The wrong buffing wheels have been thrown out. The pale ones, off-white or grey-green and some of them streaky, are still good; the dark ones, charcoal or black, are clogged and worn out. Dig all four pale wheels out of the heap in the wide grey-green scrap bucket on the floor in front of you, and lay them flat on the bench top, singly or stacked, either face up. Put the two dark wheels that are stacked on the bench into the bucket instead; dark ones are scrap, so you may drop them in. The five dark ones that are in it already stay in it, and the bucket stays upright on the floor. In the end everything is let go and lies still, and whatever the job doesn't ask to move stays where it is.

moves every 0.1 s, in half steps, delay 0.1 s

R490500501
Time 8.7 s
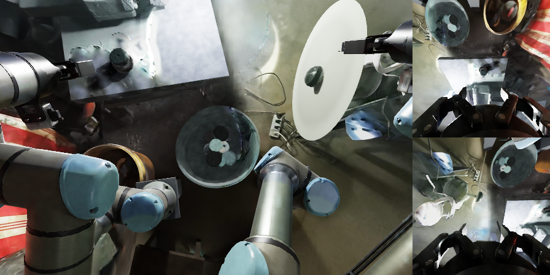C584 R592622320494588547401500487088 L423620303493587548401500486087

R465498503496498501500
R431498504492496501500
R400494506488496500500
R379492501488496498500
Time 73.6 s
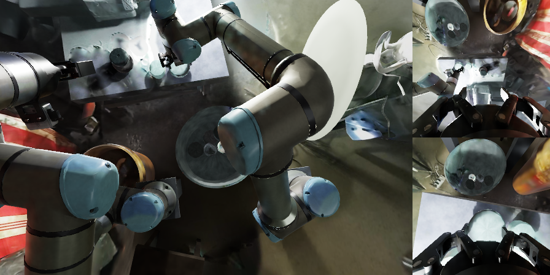C584 R473722351504599489405500468081 L423620303493587548401500486087

R502508500
R500508498
R500506498
R500508498
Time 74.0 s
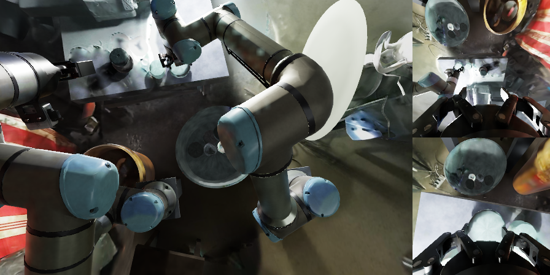C584 R473723351504599489405500468081 L423620303493587548401500486087

R500506498
R500508498
R500506498
R500508498
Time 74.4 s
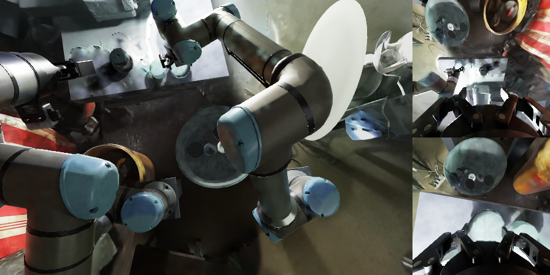C584 R473724351504599489405500468081 L423620303493587548401500486087

R500508498
R500506498
R500506500
R500506500
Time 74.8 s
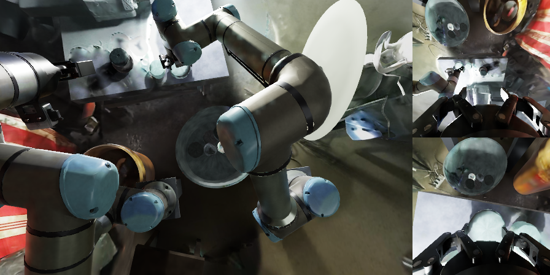C584 R473724351504599489405500468081 L423620303493587548401500486087

R498508500
R498506500
R500506498
R500506498
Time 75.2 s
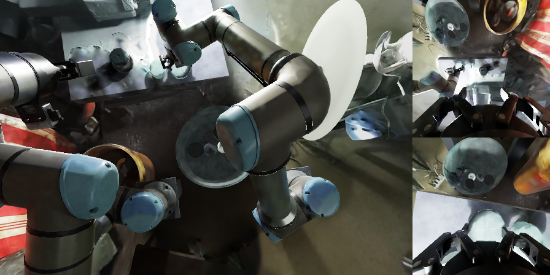C584 R473725351504599489405500468081 L423620303493587548401500486087

R500508498
R500500500
hold
R500498500
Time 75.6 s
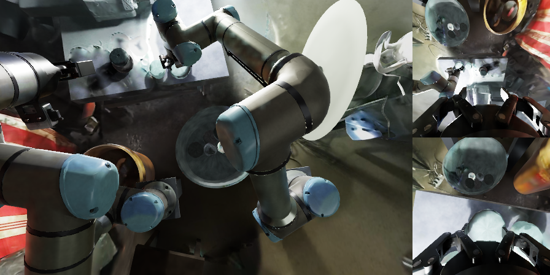C584 R473725351504599489405500468081 L423620303493587548401500486087

hold
R500498500500500500514
R500500500500500500507
R500498500500500500507
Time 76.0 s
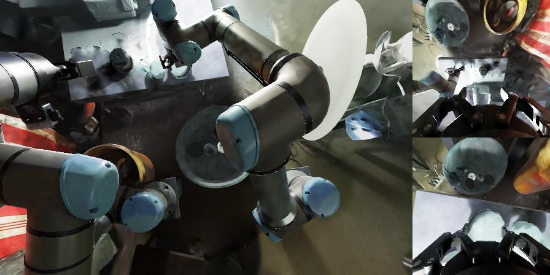C584 R473725351504599489405500468085 L423620303493587548401500486087

R500498500500500500506
R500472500
R500444500
R508414483
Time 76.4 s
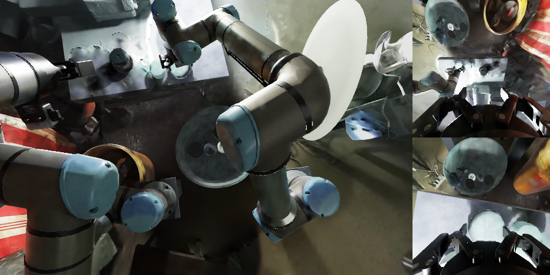C584 R473722351504599489405500468088 L423620303493587548401500486087

R517406464
R528406443
R529412437
R526428441
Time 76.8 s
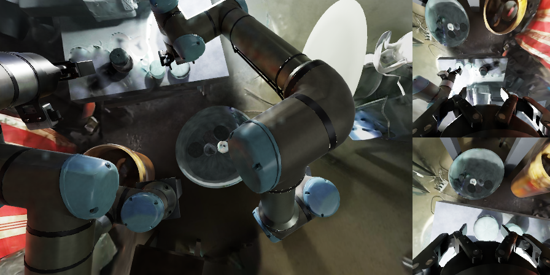C584 R478706343504599489405500468088 L423620303493587548401500486087

R521440452
R512466473
R504484486
R499500496
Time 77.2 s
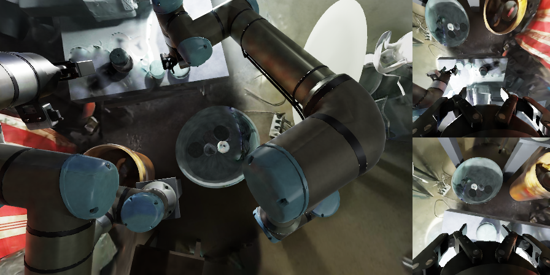C584 R480698338504599489405500468088 L423620303493587548401500486087

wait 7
R501506496
R508528485502498500500
R517560466504496503500
R530590444506494503500
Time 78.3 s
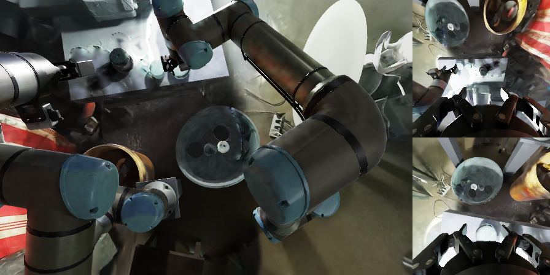C584 R481703335504599490406500467088 L423620303493587548401500486087

R541608423506494503500
R552616404506492503500
R562616390508492503500
R570608379508490503500
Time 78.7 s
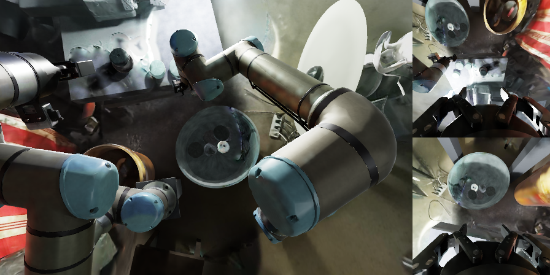C584 R492725316501600495407499462088 L423620303493587548401500486087

R574596373508492501500
R572578377506492501500
R566560390506494501500
R553540413504494503500
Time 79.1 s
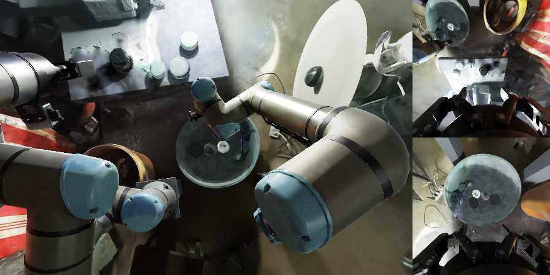C584 R504739295501600499409500458088 L423620303493587548401500486087

R536524444
R516510476
R505502497
hold
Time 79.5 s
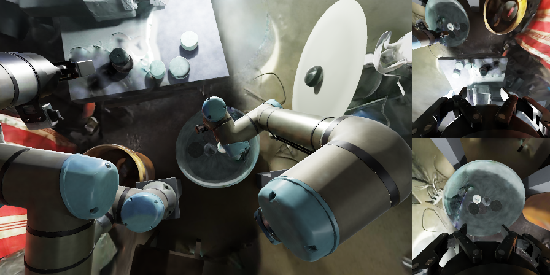C584 R507741289500600500410500457088 L423620303493587548401500486087

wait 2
R499506504
R501524508500498500500
R502550514500496502500
R505576521500494502500
R509600521500492502500
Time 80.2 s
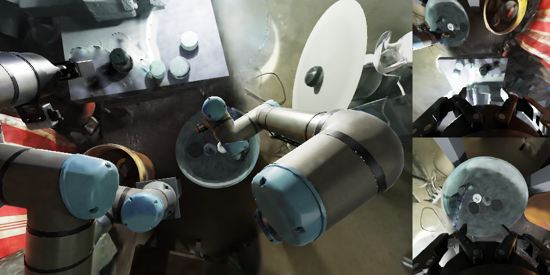C584 R507748292499600500411499455088 L423620303493587548401500486087

R514620518498492502500
R521636511497490504500
R528648502497490506500
R538654489499488506500
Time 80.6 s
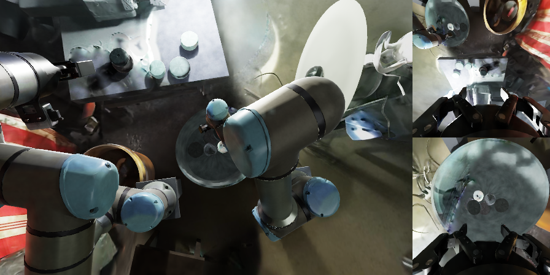C584 R510771294497600499413497450088 L423620303493587548401500486087

R544654476499488506500
R550650461499488504500
R552642447499488504500
R554628435499490504500
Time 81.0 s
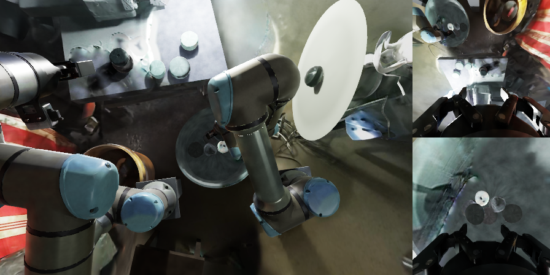C584 R519798289494600498418494444088 L423620303493587548401500486087

R550612428499490504500
R547596426499490504500
R540578429499490504500
R533560438499492504500
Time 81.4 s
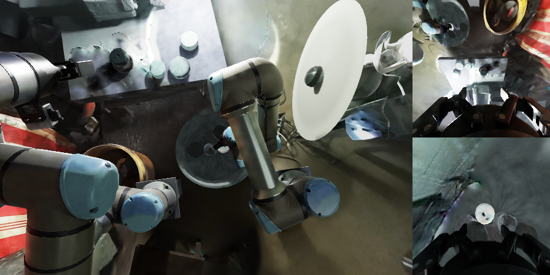C584 R527816276491600498422492438088 L423620303493587548401500486087

R525542451
R517526468
R508510485
R503504496
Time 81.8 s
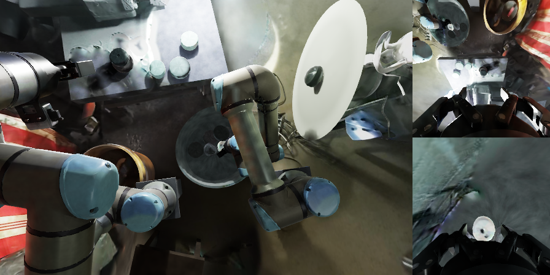C584 R531821270490599498423491437088 L423620303493587548401500486087

hold
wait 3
R501508496
R499516494
R499516494
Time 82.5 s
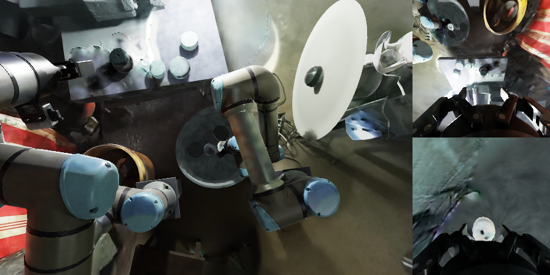C584 R531823269490599498423491437088 L423620303493587548401500486087

R499516496
R498516498
R498520498
R498512498
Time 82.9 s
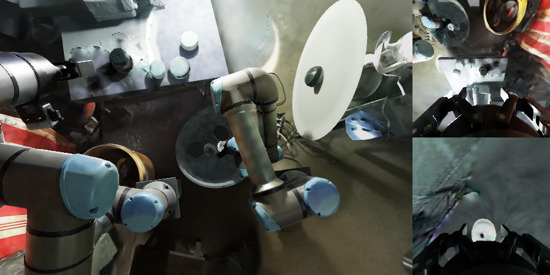C584 R530826269490599498423491437088 L423620303493587548401500486087

R498510498
R498510500
R498514500
R498510498
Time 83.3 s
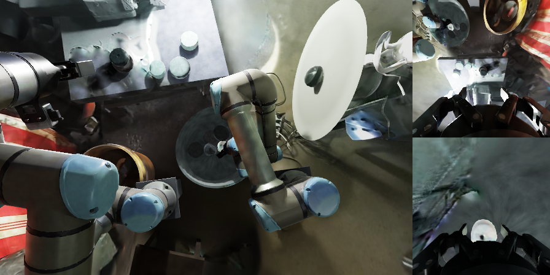C584 R530828269490599498423491437088 L423620303493587548401500486087

R498508498
R498508498
R498510500
R498508500
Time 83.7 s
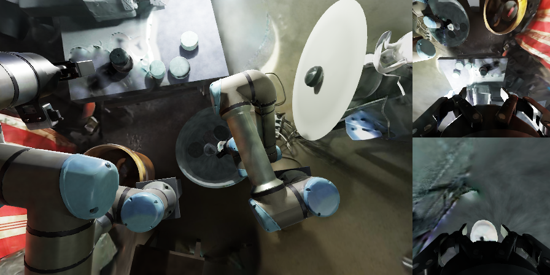C584 R530829269490599498423491437088 L423620303493587548401500486087

R496506501
R496504501
R496504501
R495502503
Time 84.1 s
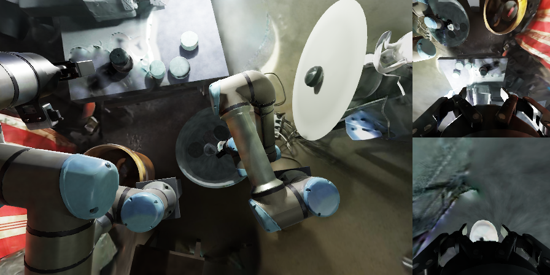C584 R529830269490599498423491437088 L423620303493587548401500486087

R495502505
R495502505
R495502505
R495502505
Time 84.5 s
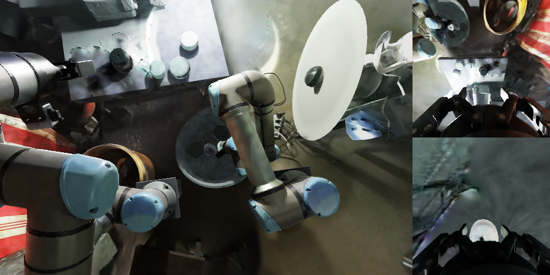C584 R529831270490599497423491437088 L423620303493587548401500486087

R495502505
R495502505
R495500505
R495500505
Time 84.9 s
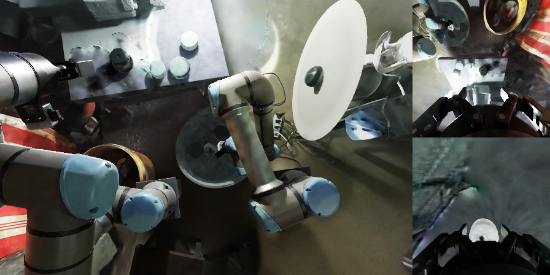C584 R528831270490599497423491437088 L423620303493587548401500486087

R495502505
R497502504
hold
hold
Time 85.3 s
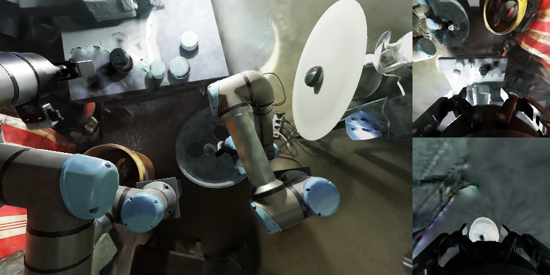C584 R528831271490599498423491437088 L423620303493587548401500486087

hold
hold
R500498500500498500460
R500498502500498500460
R500498500500498500460
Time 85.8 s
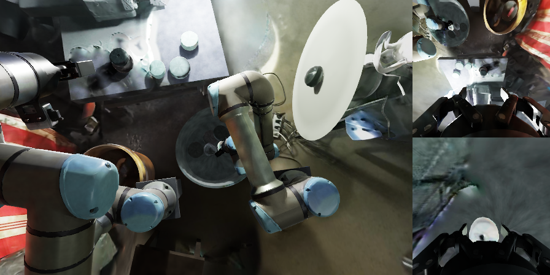C584 R528831271490599498423491436071 L423620303493587548401500486087

R500500500500500500460
R500500500500500500460
R500500500500500500460
R502468500500500500460
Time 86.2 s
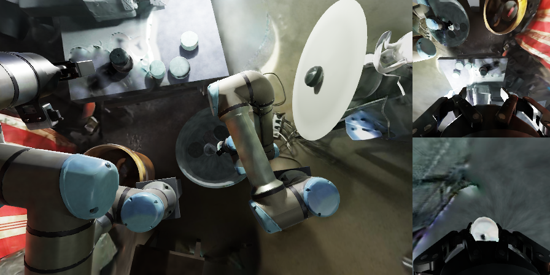C584 R528831271490599498423491436063 L423620303493587548401500486087

R506436501
R507396507
R507382511500502500490
R497370518500506500490
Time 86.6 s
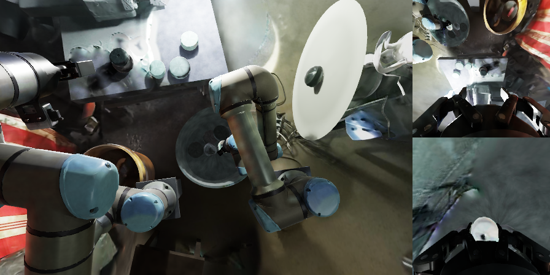C584 R529816272490599497423491437063 L423620303493587548401500486087

R491372523500510498490
R482374528500512498490
R482374528501512496490
R482374530501514496490
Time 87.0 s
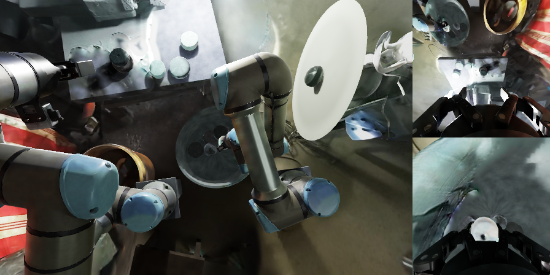C584 R527793276491600498419492442063 L423620303493587548401500486087

R482372530501514496490
R479374531500514498490
R479374531500514498490
R479374533501514496490
